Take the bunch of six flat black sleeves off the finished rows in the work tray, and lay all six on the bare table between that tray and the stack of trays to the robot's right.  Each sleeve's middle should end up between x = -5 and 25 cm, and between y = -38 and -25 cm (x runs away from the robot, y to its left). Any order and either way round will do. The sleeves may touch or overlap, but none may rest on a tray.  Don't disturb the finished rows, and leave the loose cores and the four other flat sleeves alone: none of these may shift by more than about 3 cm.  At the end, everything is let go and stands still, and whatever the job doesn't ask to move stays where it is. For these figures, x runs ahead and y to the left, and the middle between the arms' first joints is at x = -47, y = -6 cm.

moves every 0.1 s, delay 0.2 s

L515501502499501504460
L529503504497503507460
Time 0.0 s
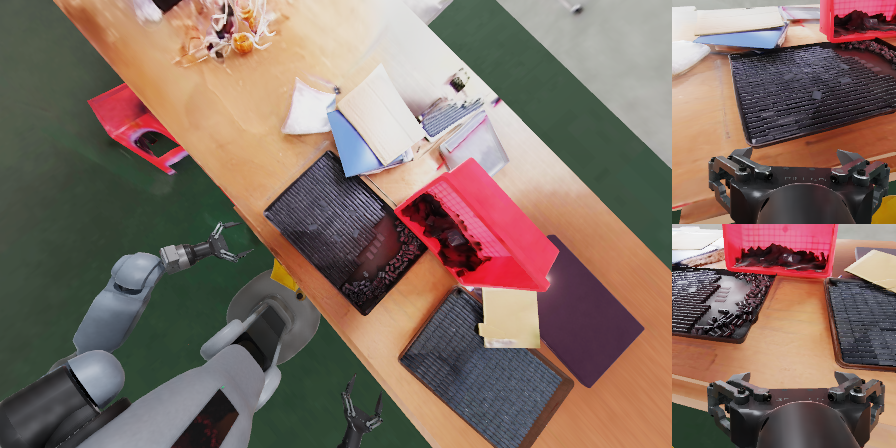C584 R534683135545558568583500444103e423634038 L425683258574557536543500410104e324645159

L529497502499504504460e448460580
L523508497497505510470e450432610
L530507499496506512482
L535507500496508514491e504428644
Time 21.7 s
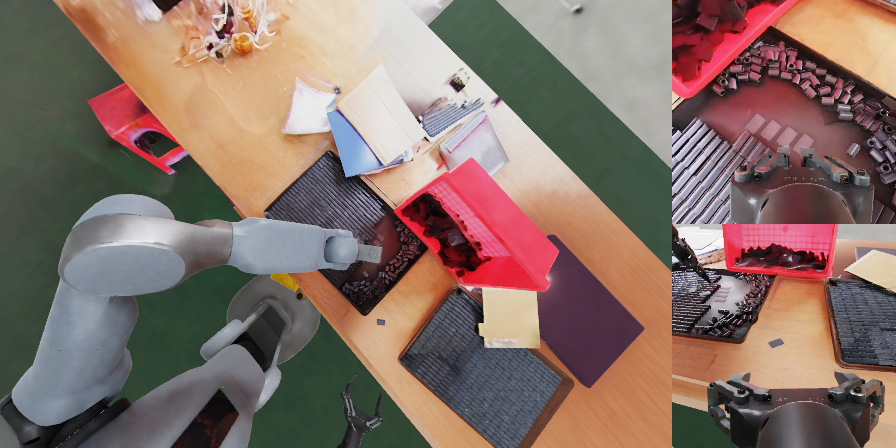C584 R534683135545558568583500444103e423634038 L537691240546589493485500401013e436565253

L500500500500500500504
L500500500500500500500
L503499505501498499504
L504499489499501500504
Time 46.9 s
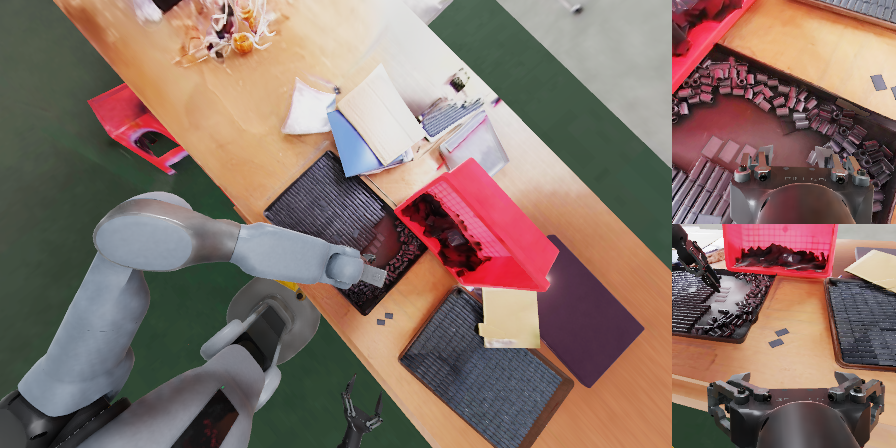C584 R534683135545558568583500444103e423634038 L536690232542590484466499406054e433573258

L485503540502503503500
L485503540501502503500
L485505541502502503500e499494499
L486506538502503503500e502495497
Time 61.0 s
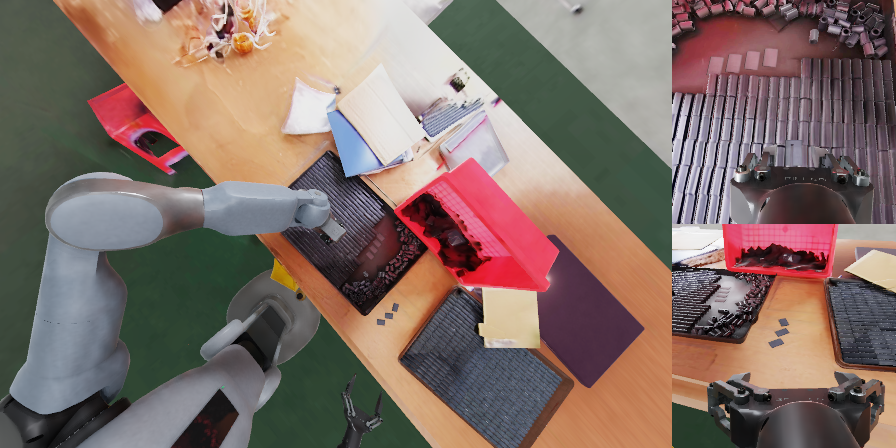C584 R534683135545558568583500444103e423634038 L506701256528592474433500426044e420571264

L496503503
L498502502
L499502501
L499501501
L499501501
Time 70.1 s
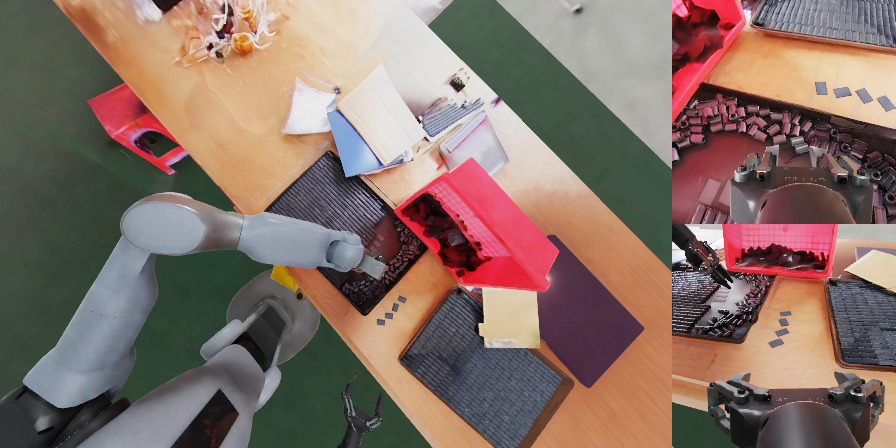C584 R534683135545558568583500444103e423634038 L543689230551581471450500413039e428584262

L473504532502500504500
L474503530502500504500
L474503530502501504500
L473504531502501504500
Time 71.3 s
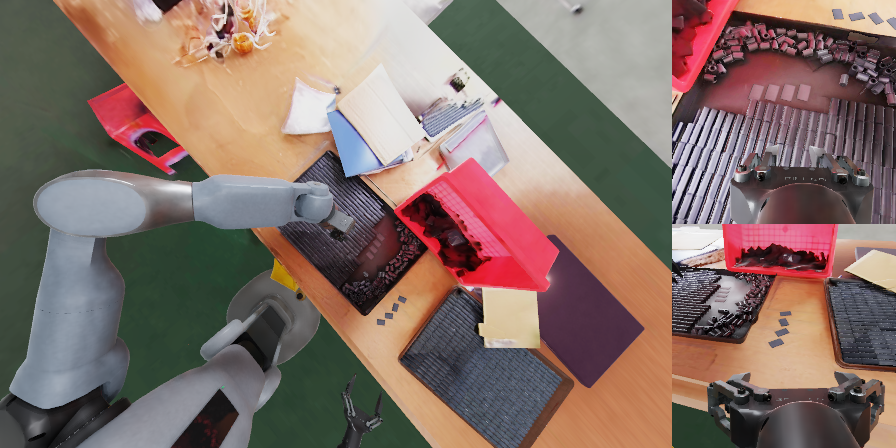C584 R534683135545558568583500444103e423634038 L515690262540588474446500416039e412575267

L473503534502500504500
L474502533502500503500
L474502533502500503500
L472504533502500504500
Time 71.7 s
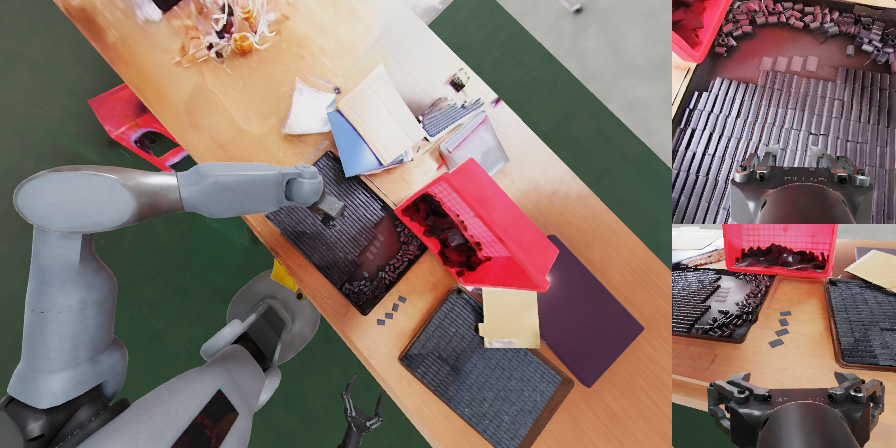C584 R534683135545558568583500444103e423634038 L505690275536590476444500417039e408573268

L474506533503500504500
L475508533503500503500
L482506522
L486512516
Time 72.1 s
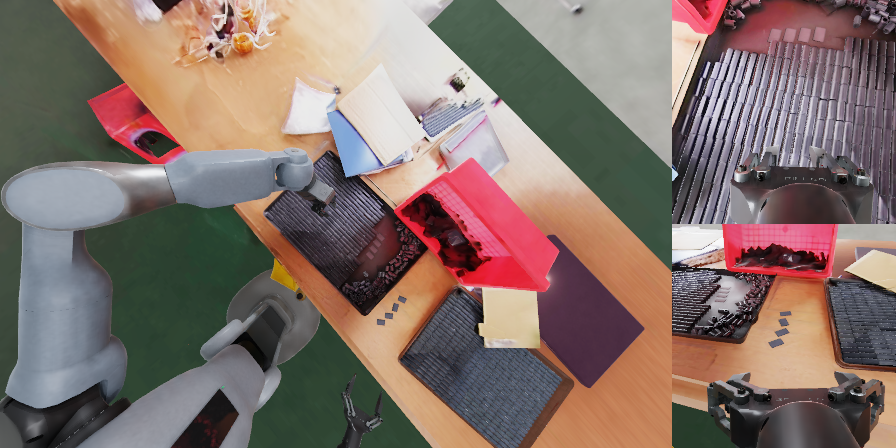C584 R534683135545558568583500444103e423634038 L497691284533592478443500418039e405573269

L487517512
L485520513
L487516512500500502500
L490512509
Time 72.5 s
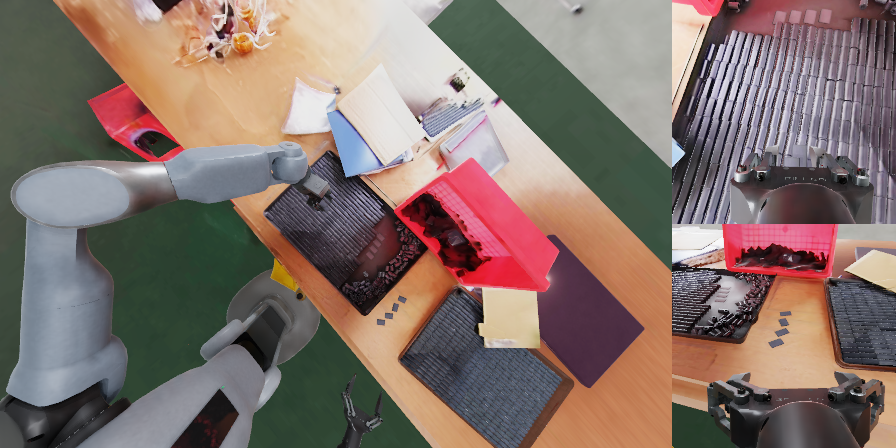C584 R534683135545558568583500444103e423634038 L494695289533592478443501418039e405575269

L492511508
L493509506
L492509506
L493508506
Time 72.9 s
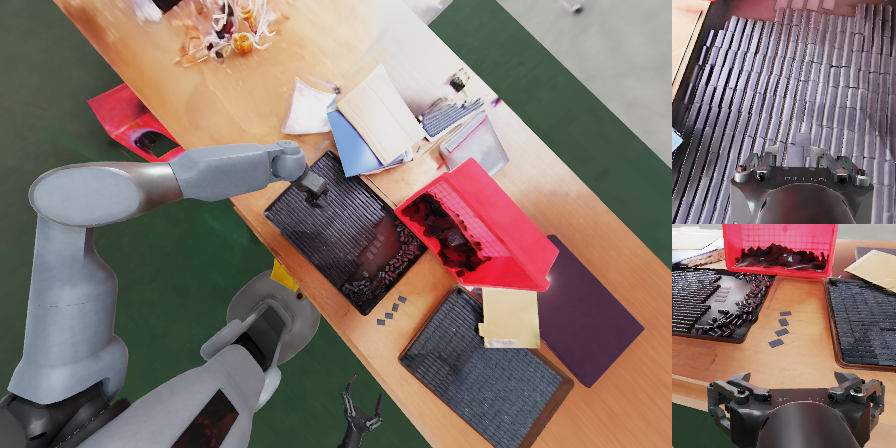C584 R534683135545558568583500444103e423634038 L492699291532592478443500418039e405578270

L492509506
L492509506
L493507504
L494505503
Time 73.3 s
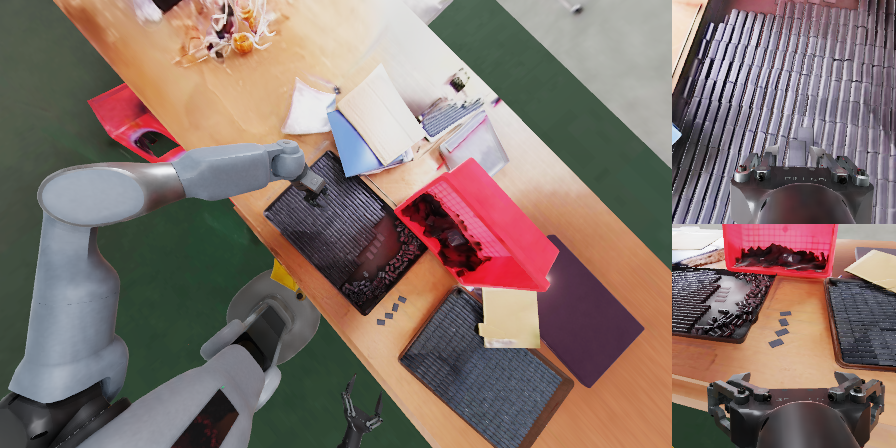C584 R534683135545558568583500444103e423634038 L491700292532592478443500418039e405579270

L495503502
L495503502
L495503502
L496503502
L496502502
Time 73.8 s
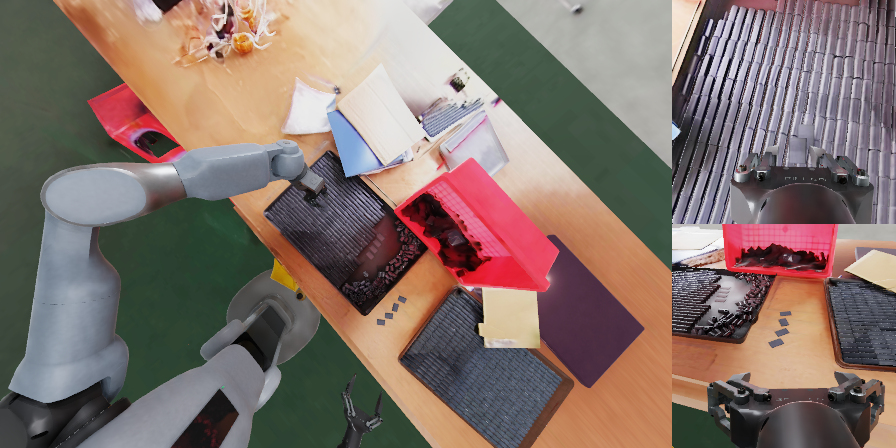C584 R534683135545558568583500444103e423634038 L491701293532592478443500418039e405579270

L497502501
hold
hold
hold
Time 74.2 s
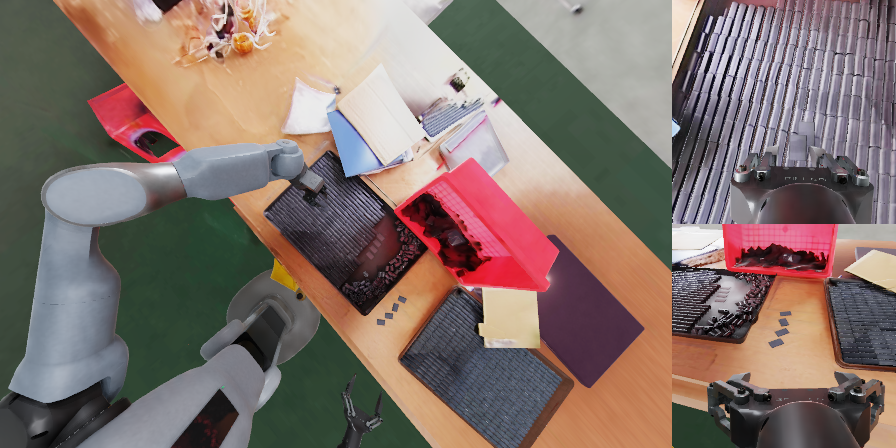C584 R534683135545558568583500444103e423634038 L490701293531592478443500418039e405579270

L499501500500500501477
L499501500500500501477
L500501500501500500483
L500501498500500500495
L500501498
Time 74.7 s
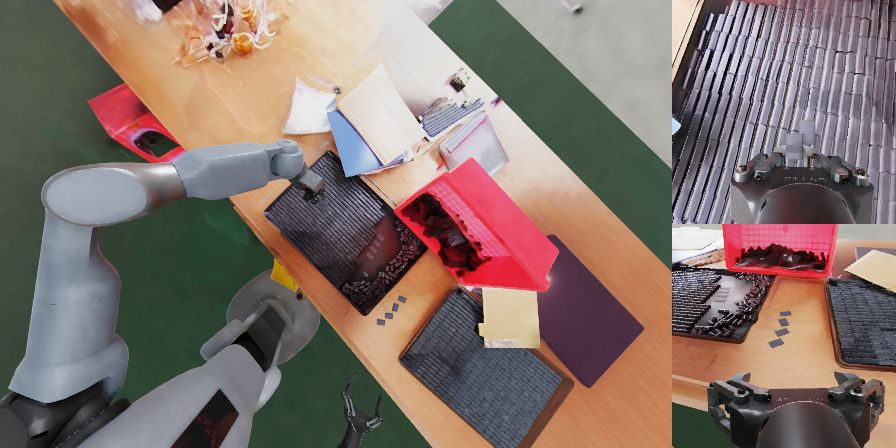C584 R534683135545558568583500444103e423634038 L490701294531593479443500418020e405579270

L500501498
hold
L500500499500500500507
hold
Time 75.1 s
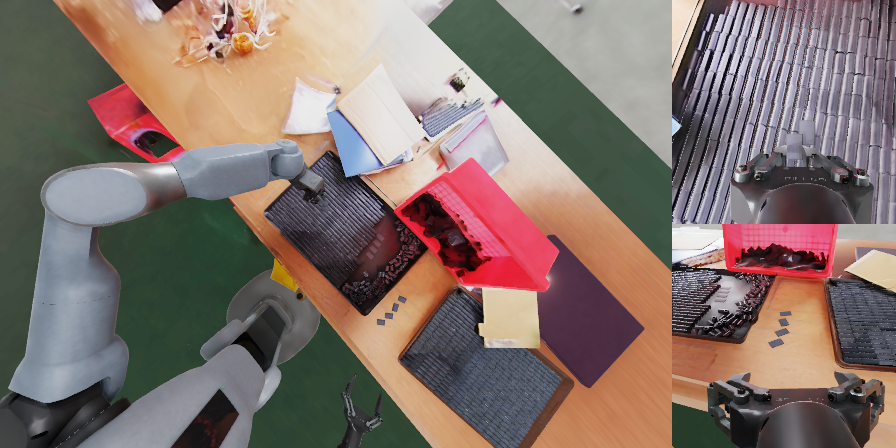C584 R534683135545558568583500444103e423634038 L490701293531593479443500418020e405579270

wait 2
L500498499
L500496499
L500495499
L501495500
L509478488
L516462476500499498500
L524466467499500497500
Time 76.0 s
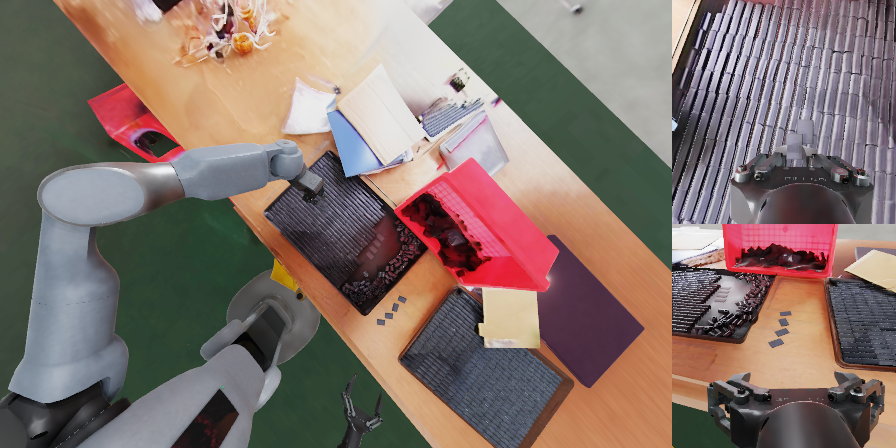C584 R534683135545558568583500444103e423634038 L489700292529593479444499417020e404577270

L523483464499500497500
L522492464499500497500
L523492463499500496500
L524492464499500497500
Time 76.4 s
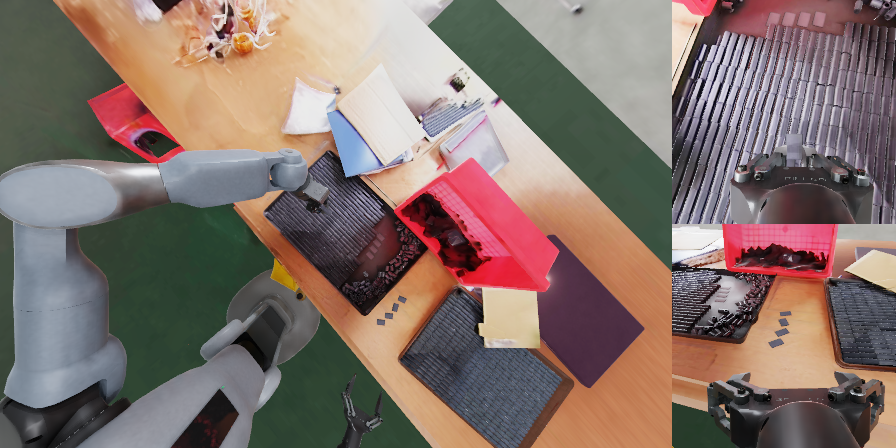C584 R534683135545558568583500444103e423634038 L495692280532592478445499416020e403572269

L523494463498500497500
L524493463499500497500e505503500
L522495463499500497500
L523494462498501497500
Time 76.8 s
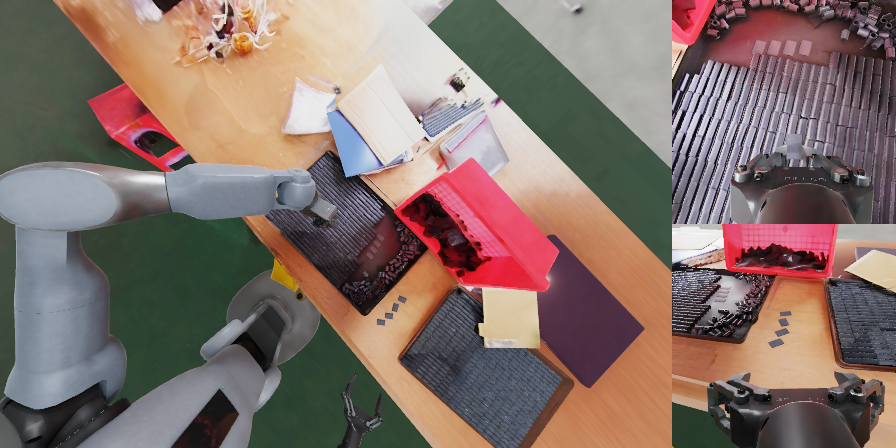C584 R534683135545558568583500444103e423634038 L502692267534591478447500415020e405572269

L522495463499500497500
L523494464499499497500
L522494462498500497500e516495494
L522494464499500497500e518493493
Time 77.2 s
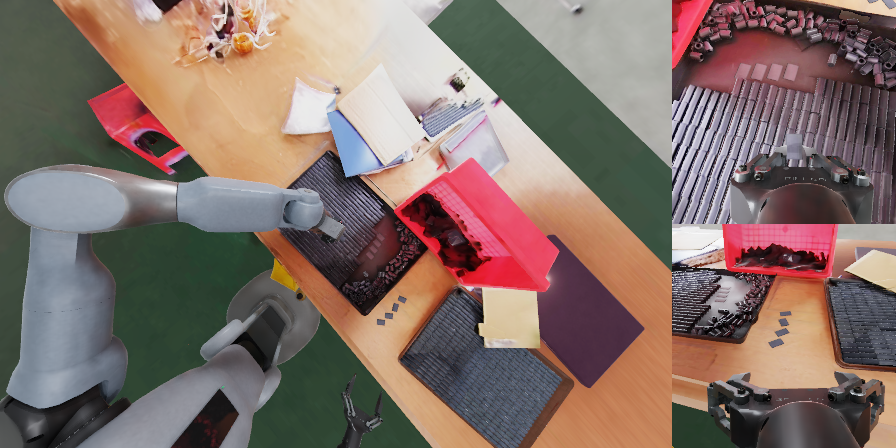C584 R534683135545558568583500444103e423634038 L510692253537590477448500415020e409573268

L520495466
L518496466499500498500
L522494463498500497500
L521495464499499497500e520496491
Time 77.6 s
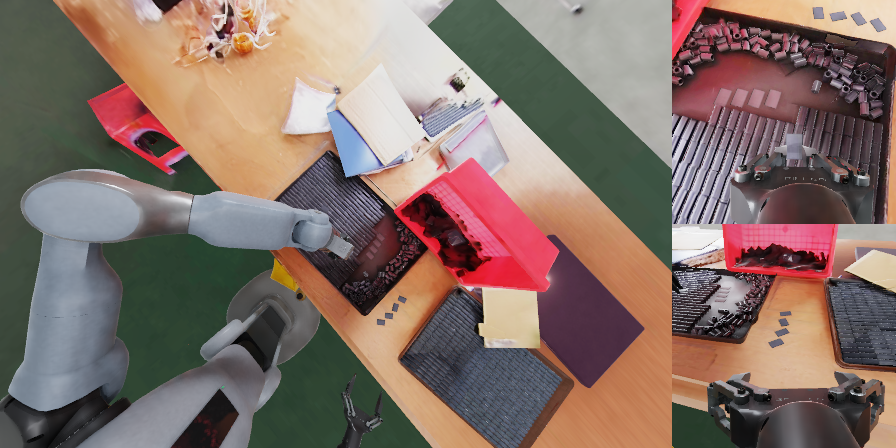C584 R534683135545558568583500444103e423634038 L517692239539589476449500414020e417572265

L522494464499500497500e523493489
L519495466500500497500
L519497468
L519495463498500498500
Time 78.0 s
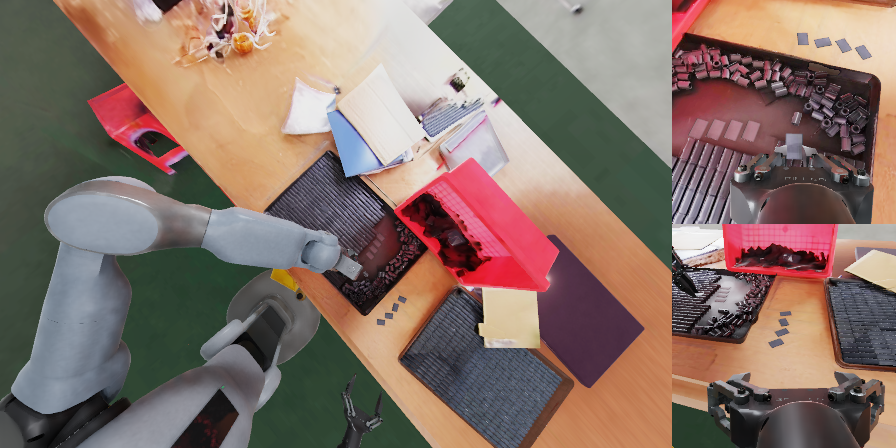C584 R534683135545558568583500444103e423634038 L524692226542588477451500413020e425573262

L522493463498500497500e523496487
L522494465499499497500e523496486
L520495466
L519495466499499497500
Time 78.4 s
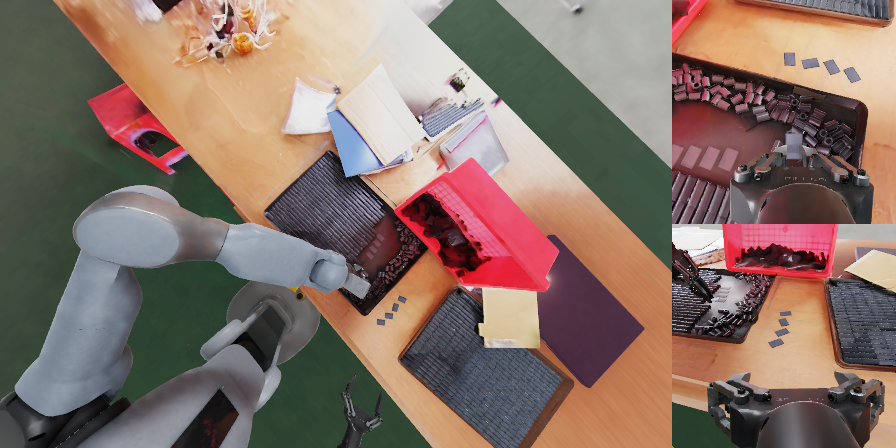C584 R534683135545558568583500444103e423634038 L531692213544586475451500413020e431574259

L522494464498499496500
L521495464498500497500
L522494464
L523492466499499497500
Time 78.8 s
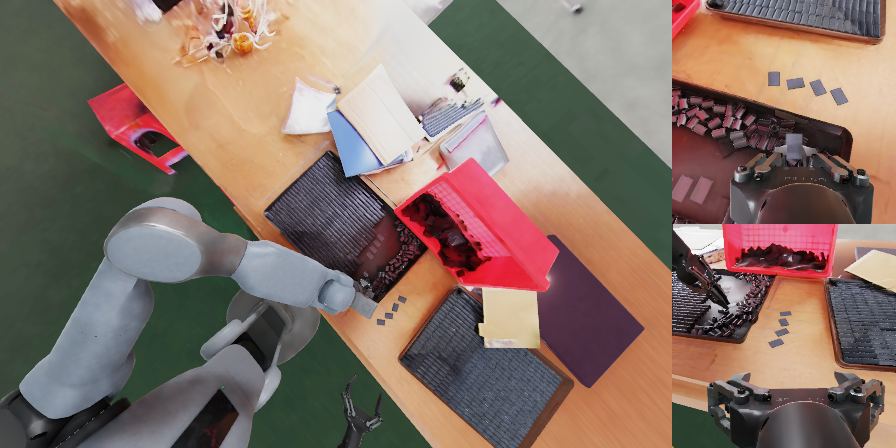C584 R534683135545558568583500444103e423634038 L537692200546585475452500412020e439576254

L523493466499498497500
L522494465499499497500
L522494465499499497500
L522493466498499497500
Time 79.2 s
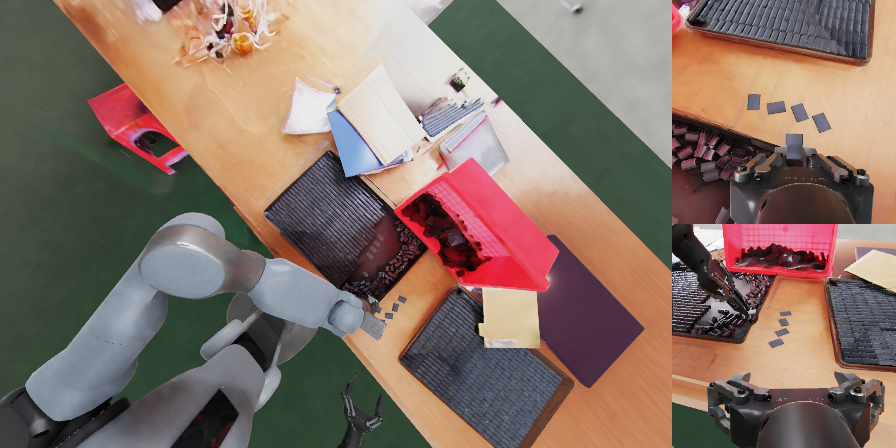C584 R534683135545558568583500444103e423634038 L544692187548584475453500412020e447580248

L522498466498499497500e515520487
L522503468499498497500e515525486
L520506468498498498500
L514500479
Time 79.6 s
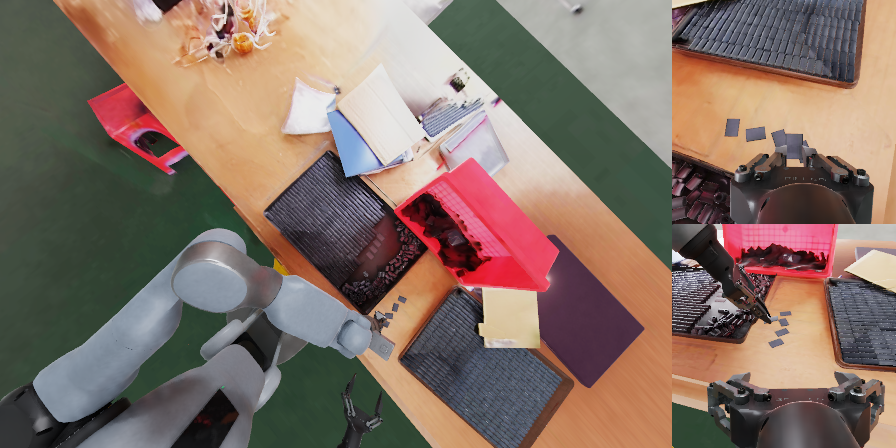C584 R534683135545558568583500444103e423634038 L550694175550583475455500411020e453586243

L511505490
L510509494
L507512492
L507508494
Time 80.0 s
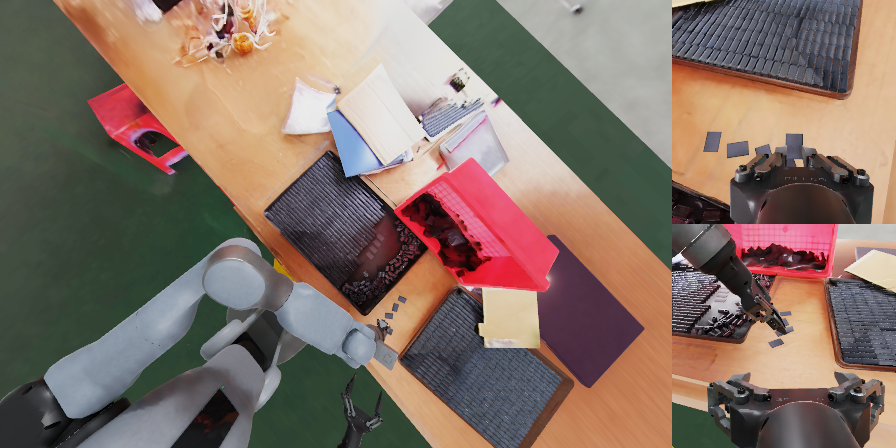C584 R534683135545558568583500444103e423634038 L554700168551582474455500411020e455600241

L508505496
L507503497
L507500497
L507499498
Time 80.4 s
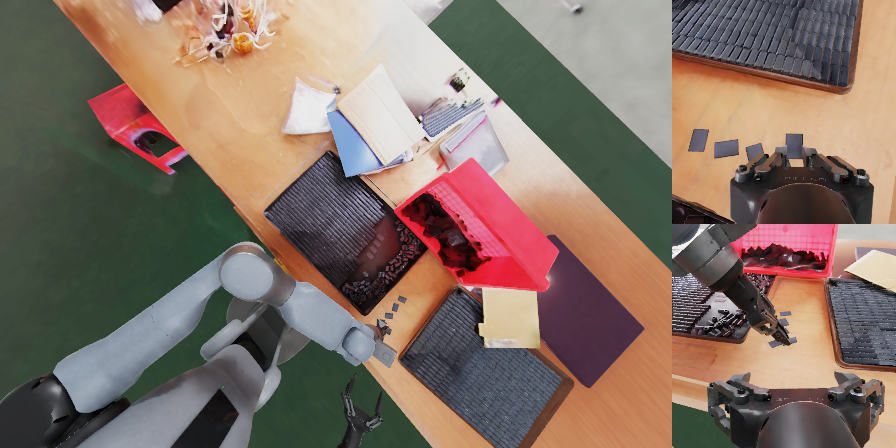C584 R534683135545558568583500444103e423634038 L554704166551582474455500411020e454609240

L506500498
L506500499
L506500499
L505499499
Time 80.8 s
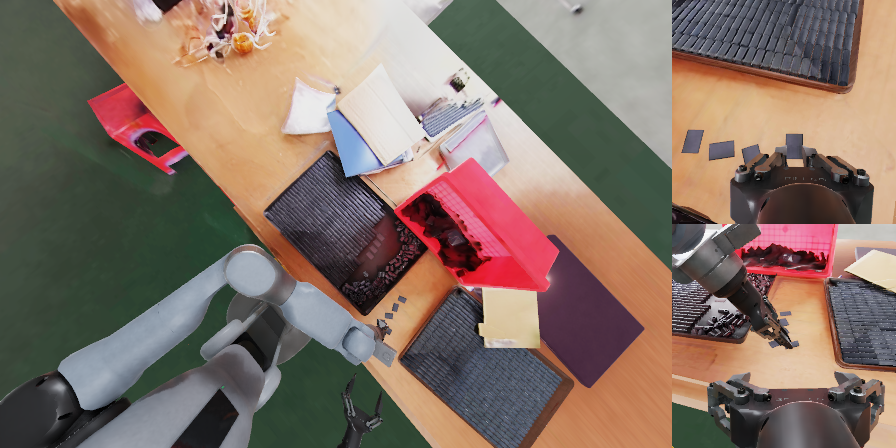C584 R534683135545558568583500444103e423634038 L555706165551582474455500411020e453614239

L503498500
L502498501e501495501
L502498501e501494501
L502498502
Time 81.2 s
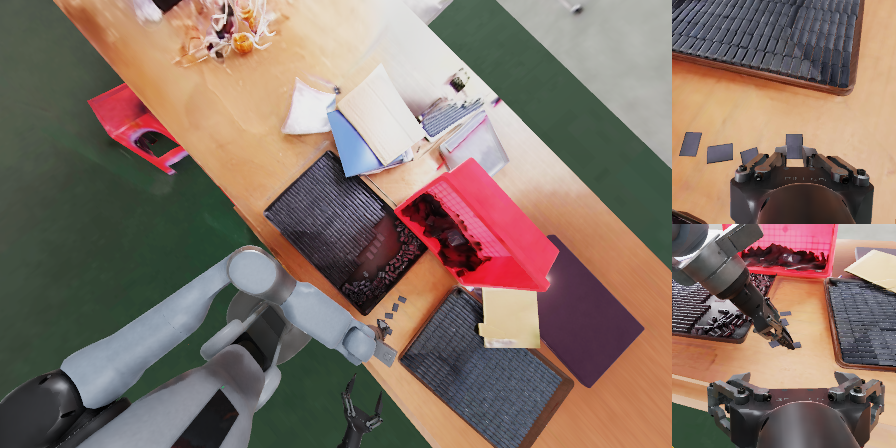C584 R534683135545558568583500444103e423634038 L556706165552582474455499411020e453617239

L502498502e501495501
L502498502e501495501
L502498501
L502499501
L501498499e501495501
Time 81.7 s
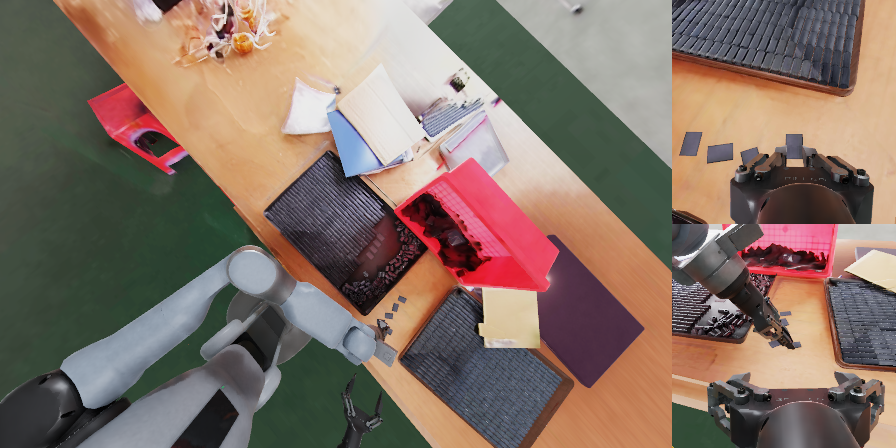C584 R534683135545558568583500444103e423634038 L556706165552582474456500410020e453616239

L501498499e501495501
hold
hold
hold
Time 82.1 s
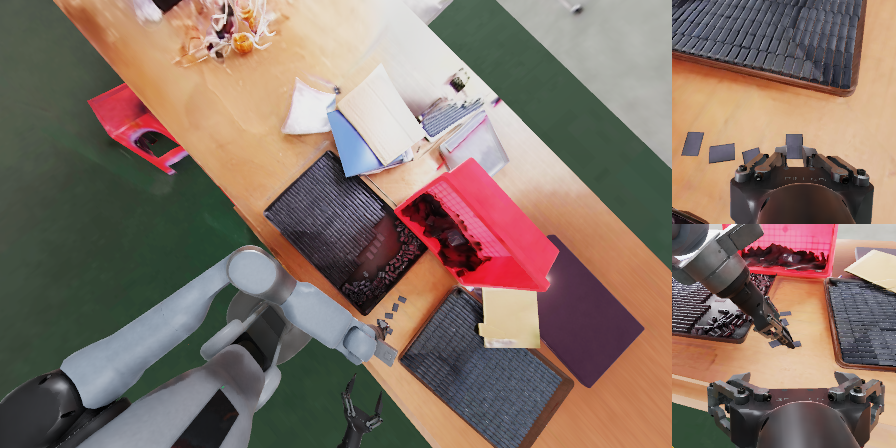C584 R534683135545558568583500444103e423634038 L556706165552582474456500410020e453616239

hold
L500498499500500499525
L500497499500500499525
L499487500499500499519e503481504
L499478503500500500505e504470506
